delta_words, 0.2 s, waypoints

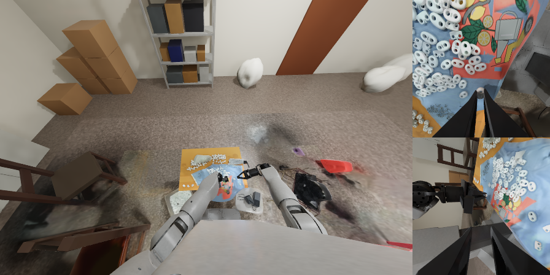R 241 936 228, -90 39 -18, 35 91 23, 31. L 56 1028 198, -1 100 2, 20 2 -98, 11. Base. Camera 1072, -1 84 54, 100 2 0

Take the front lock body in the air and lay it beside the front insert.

R right 0 ccw 1 tipleft 1 open 1 L right 2 near 2 tipaway 0 close 5 B500500500
